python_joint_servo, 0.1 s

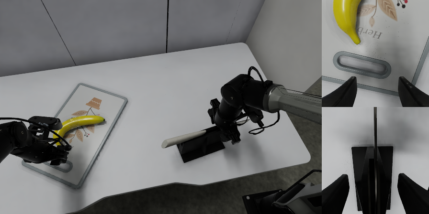R joints 21 92 -51 -5 56 105, 241 -212 97, 0 -8 -100, -99 -16 1, 59. L joints 5 86 -42 -1 46 24, 245 310 85, 6 -6 -100, -28 -96 4, 53. Camera 14 22 700, 49 -9 -87, -17 -98 0
right.servo_j([0.370, 1.598, -0.895, -0.090, 0.970, 1.830])
right.gripper.move(0.059)
left.servo_j([0.090, 1.501, -0.727, -0.021, 0.799, 0.416])
left.gripper.move(0.053)

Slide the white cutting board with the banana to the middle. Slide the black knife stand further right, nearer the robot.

right.servo_j([0.371, 1.602, -0.897, -0.091, 0.967, 1.828])
right.gripper.move(0.060)
left.servo_j([0.103, 1.447, -0.662, 0.026, 0.773, 0.179])
left.gripper.move(0.052)
